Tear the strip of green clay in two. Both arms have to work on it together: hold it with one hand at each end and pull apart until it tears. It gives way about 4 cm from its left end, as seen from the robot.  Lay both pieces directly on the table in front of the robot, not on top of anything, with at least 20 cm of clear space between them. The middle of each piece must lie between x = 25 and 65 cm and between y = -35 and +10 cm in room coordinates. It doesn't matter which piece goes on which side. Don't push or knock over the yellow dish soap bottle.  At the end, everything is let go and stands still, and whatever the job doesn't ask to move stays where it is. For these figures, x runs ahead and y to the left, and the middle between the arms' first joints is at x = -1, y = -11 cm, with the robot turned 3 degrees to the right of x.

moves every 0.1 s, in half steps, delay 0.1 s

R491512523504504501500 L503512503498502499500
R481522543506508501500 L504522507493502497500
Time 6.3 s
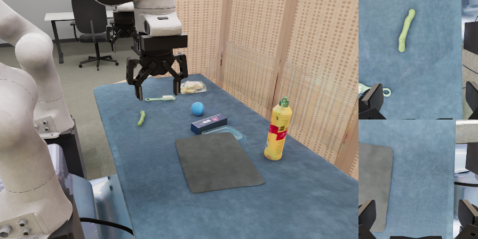C528 R491565402500600500406500465085e380483362 L448568521497600499406497466085e339482479

R464544584513512501500 L507544513489504496500
R451566616515516501500 L508564519485508495500
R439582635515518503500 L511586522481510496500
R435590641517520504500 L514600523479510497500
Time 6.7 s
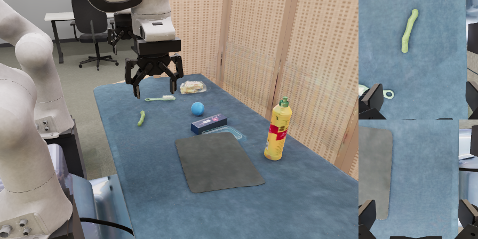C528 R487569414500600507405502470085e380483361 L449572524500600496406499467085e341481481

R435590641517524504490 L516608523476510495490
R438590638519526504490 L517610521474510496490
R438590638520526506488 L519612518474512496487
R438590638522526505495 L520612516474512496495
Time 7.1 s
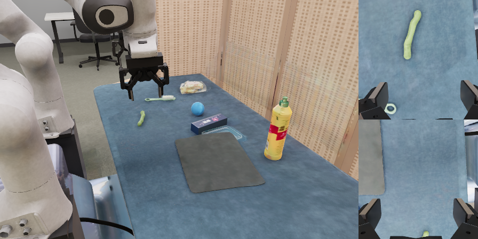C528 R478581436500599517402504479074e384481362 L450585528503599486404499471074e350478487

R438592638520526506492 L522614513476512495491
R440592637520528506495 L521614511476512495495
R440596637518526508491 L518614508478512495490
R442598639518526508495 L518612506478512495494
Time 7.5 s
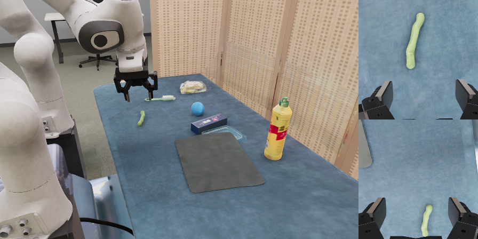C528 R469591457502596529400504492063e394477367 L452600530506596474403499476065e363475495

R446606638516524508492 L517604504481512496490
R451610641516524508495 L519596502483512498495
R460618637514522507490 L518586500485510497492
R469626631512518505495 L518580498487510497500
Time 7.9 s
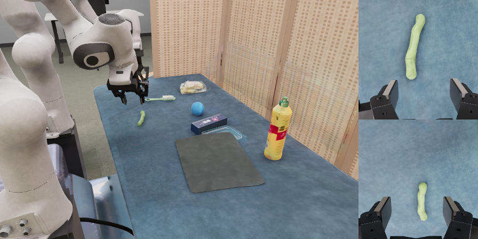C528 R460603476504592539400503504054e409475381 L454613529508593463402500480054e377475500

R483624611507512504500 L514568499491508498500
R495620594503508503500 L512560497494506499500
R506602570 L510548498
R513584555 L510540498
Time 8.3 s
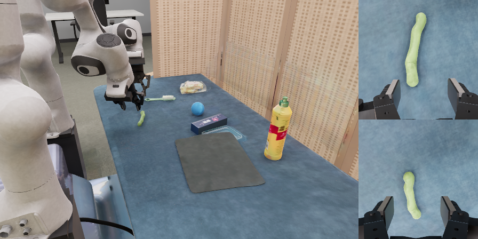C528 R454617490505590544401500510049e424480402 L455621527508591458402501483050e388477503

R517556537 L508528500
R514536525 L508522500
R508520515 L506516501
R502512508 L506514501
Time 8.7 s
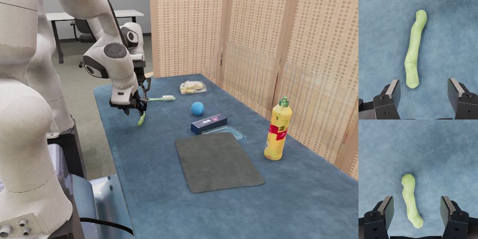C528 R456625495503590544401498511049e432486412 L455624527507590458401500483050e392478503

R499508504 L506514501
R500510502 L506514501
R500510502 L504512501
R502510501 L502510501
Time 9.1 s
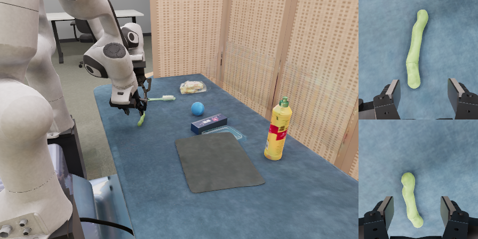C528 R456625496504590543401499511049e432487413 L456625527508590458401501483050e393478503

R502506501 L500506502
R502502501
hold
hold
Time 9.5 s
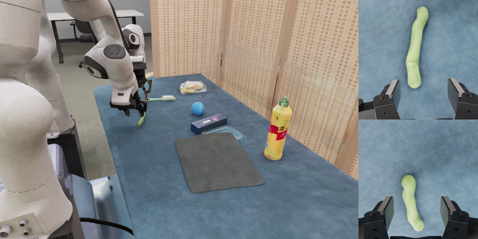C528 R456626496505590543401500511049e432487414 L456626527507590458401500484050e395479504

L500496500
L500496498
L500496498
L498496499
L498496499
L498496499
L500496498
L500496498
L500496498
L500496498
L500496498
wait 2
L497500497
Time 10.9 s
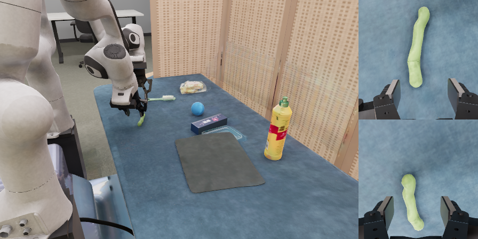C528 R456626496505590543401500511049e433487414 L456626528507590458401501484050e395479504

L495500497
L495500497
L495500497
R499502496
R499502496
R499502496
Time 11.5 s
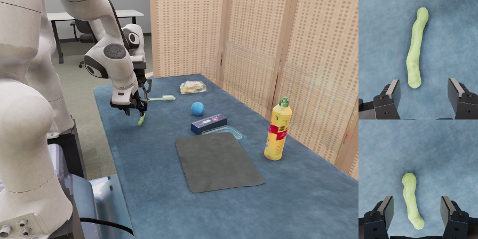C528 R456626496505590543401500511049e433487414 L456626527507590458401501484050e394478504

R499502496
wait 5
R507514511500504500500 L505520497500496500500
R511530522500506500500 L508534492500492500500
R508530527 L510536491500492500500
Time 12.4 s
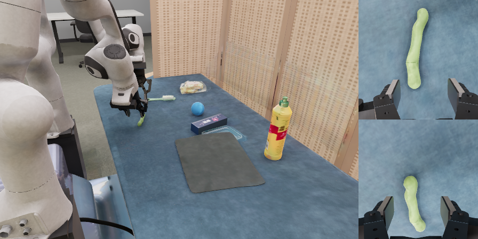C528 R457627495506590542401500513049e432488415 L456626527508590457401501483050e395479504

R507538537502504501495 L509546494502492501494
R505544540502504501495 L511550495504492501494
R507548539502504501495 L511552495504494501500
R509546539 L509548496504496501500
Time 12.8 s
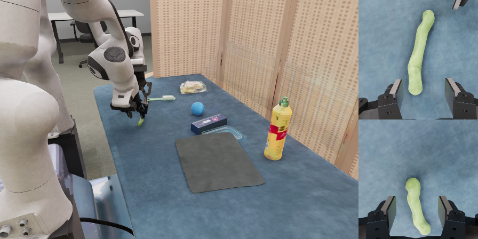C528 R458629497507590542401500517044e430489418 L457629525510590457403500477044e397479504

R508542535500502500500 L508542498
R508538533 L508538500504498499500
R505536532 L509536502
R505536530 L511536502
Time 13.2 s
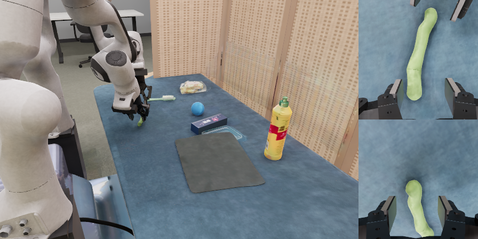C528 R459633499508590542402500519044e429492422 L457633523511590458403500475044e401481504

R503536530 L508536500
R502530526 L509532502
R504526524 L509528504
R503522522 L510522508
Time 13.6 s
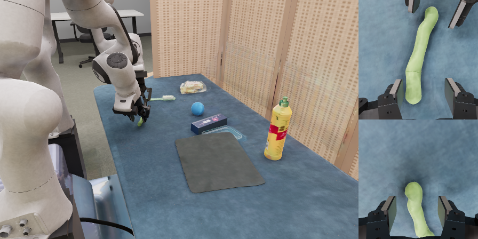C528 R459635500508591542402500519044e429494425 L457635522511590458403500474044e403481504

R503518520 L510520508
R503518520 L512520507
R501516520 L512520507
R502516516 L510518508
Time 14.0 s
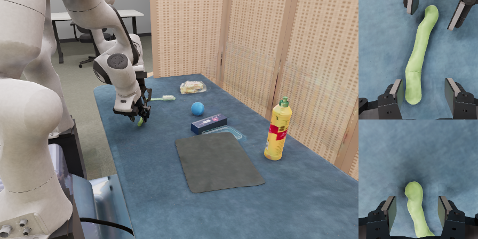C528 R459636501508590542402500519044e429495426 L457635522511590458403500474044e404482504

R501514512 L508514506
R501508506 L504508507
L501502506
L501498504
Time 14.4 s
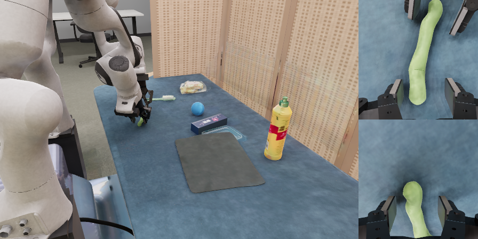C528 R459638503508590542402500518044e430497428 L458638523511591459403500475044e407483504

R500494498 L500496500
R500494498 L500494498
R500496498 L499494496
R500496498 L499494496
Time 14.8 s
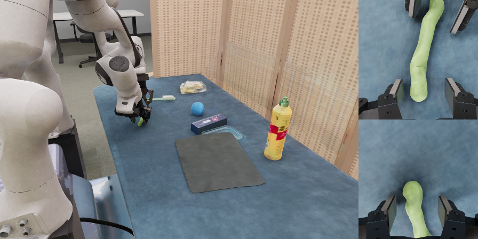C528 R459638503508590542402500518044e430497428 L458638524511591459403501475044e407483504

R500496498 L499494496
R500496498 L499494496
R500496498 L500494498
R500496498 L500494498
R500496498 L500496498
R499496496 L497496497
R499496496 L497496497
R499496496 L495498497
R499498496 L495498497
R499500494 L495500497
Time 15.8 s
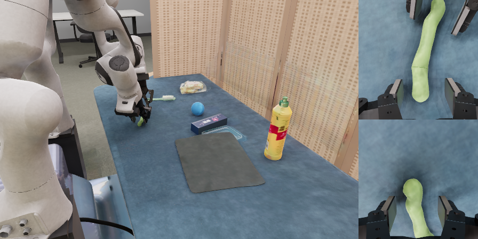C528 R459638504508590543402500518044e430497428 L459637524511591459403501475044e407483504

R499500494 L496500499
R499500494
R499500496
hold
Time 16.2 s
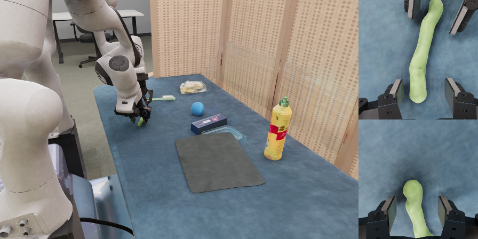C528 R459638503508590542402500518044e430496427 L458638523511591459403501475044e406483504

hold
hold
hold
R500500500500500500460 L500500500500498500460
R500500500500500500460 L500500500500498500460
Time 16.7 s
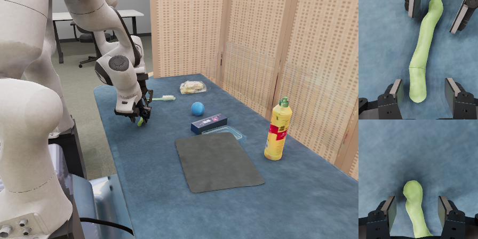C528 R459638503508590542402500518042e430496427 L458637523511591459403501475043e406483504

R500500500500500500460 L500500500500500500460
R500500500500500500468 L502500500500500500468
R500500500500500500477 L501500498500500500478
R500500500500500500483 L500500498500500500482
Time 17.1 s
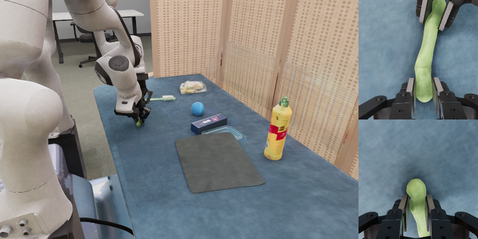C528 R459638503508590542402500518016e430496427 L458637523511591459403501475018e406483504

R500500500500500500484 L500500498500500502482
R500500500500500500484 L500500498500500502482
hold
hold
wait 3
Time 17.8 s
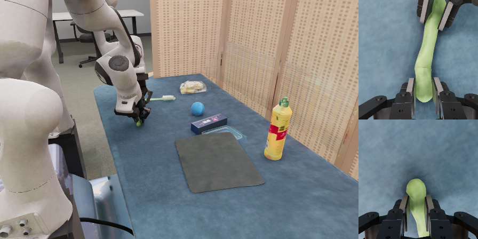C528 R459638503508590542402500518016e430496427 L458637523511591459403501474018e406483504

hold
hold
hold
hold
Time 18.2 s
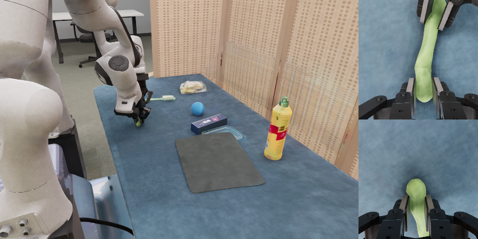C528 R459638503508590542402500518016e430496427 L458637523511591459403500475018e406483504

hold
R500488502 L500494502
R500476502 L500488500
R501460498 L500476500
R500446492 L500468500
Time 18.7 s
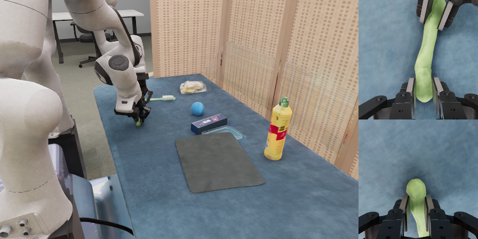C528 R459637503508590542402500518016e430496426 L458637523510591460403500475018e405483504

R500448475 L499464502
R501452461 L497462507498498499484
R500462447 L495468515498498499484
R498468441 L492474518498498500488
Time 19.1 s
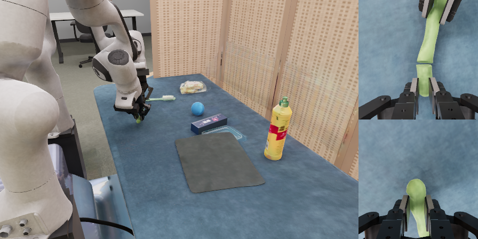C528 R460632499508591542402500518016e432492421 L459631523511591460403500475007e400480503

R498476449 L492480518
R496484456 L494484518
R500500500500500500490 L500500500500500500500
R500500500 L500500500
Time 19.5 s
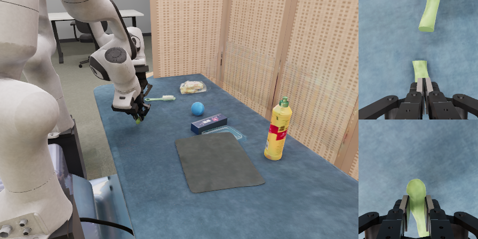C528 R461629492509591541402501519016e430488417 L458629525511591460403500475001e397479503

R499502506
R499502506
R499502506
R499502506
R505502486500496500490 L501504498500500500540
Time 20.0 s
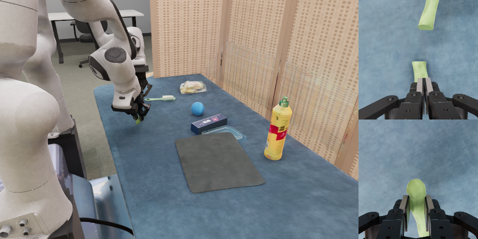C528 R461629492509591541402501520016e430488416 L458629525510591460403500475001e397479503

R511502469500490500490 L501506494500500500540
R523502431500484500490 L502510489502498501540
R533500398502478500490 L501514485504496501531
R542496371502474501490 L502520483511494502523
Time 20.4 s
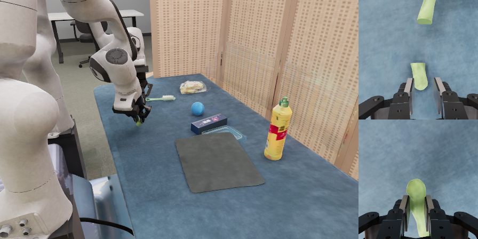C528 R463630487508591540401501516016e430487414 L458629524510591459403499475026e397479503

R543492358502472501490 L505526485515492503514
R539488353504470501490 L505528486517490502505
R533486352504468501490 L506528490519488504500
R530484357504468501490 L503528497521486503500
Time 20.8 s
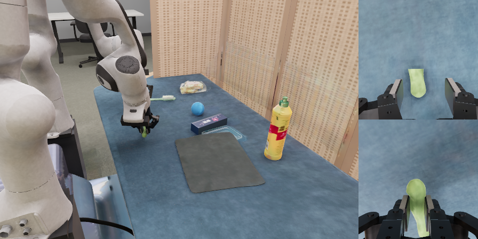C528 R471631467503592540400501505016e431482404 L458631521509593465404499473044e398479501

R528486364504468501490 L504530501522486505500
R524486377506470501490 L502530501522488505500
R523490388506472501490 L503530503520488506500
R517504408504476501490 L501528504515492505500
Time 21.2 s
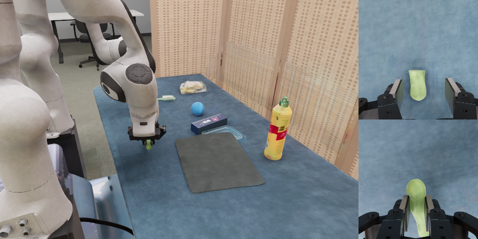C528 R477630446497591540400500491016e431479394 L459633520509596474405500467044e399479499

R513518425504480499490 L501528506511494504500
R507530451504486499490 L500526508509496502500
R504540472502488500490 L502524510506496501500
R501540487502492501490 L502522508504496501500
